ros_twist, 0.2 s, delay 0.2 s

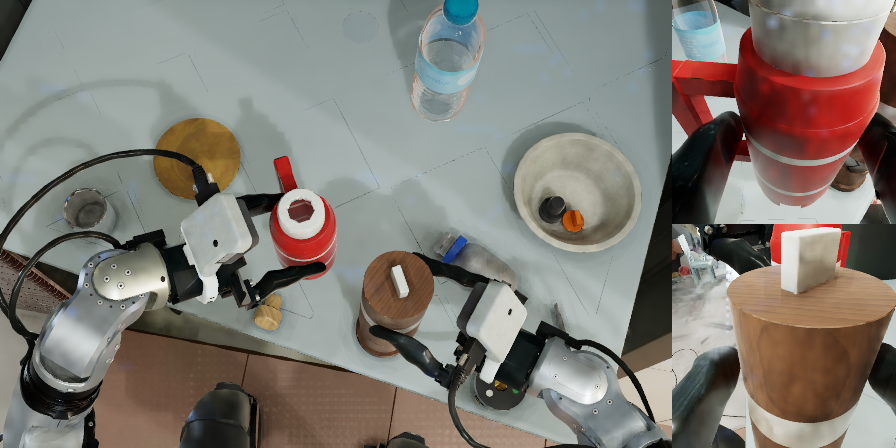R 262 -61 175, 36 93 -11, 93 -37 -3, 61. L 304 38 188, 49 -80 -34, -85 -52 1, 59. Camera 87 -28 937, 30 4 -95, 15 -99 0

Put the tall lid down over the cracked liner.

right_twist: {linear: {x: -0.005, y: 0.000, z: -0.002}, angular: {x: 0.00, y: 0.00, z: 0.00}}
right_gripper: {position: 0.048}
left_twist: {linear: {x: 0.000, y: 0.000, z: 0.000}, angular: {x: 0.00, y: 0.00, z: 0.00}}
left_gripper: {position: 0.046}
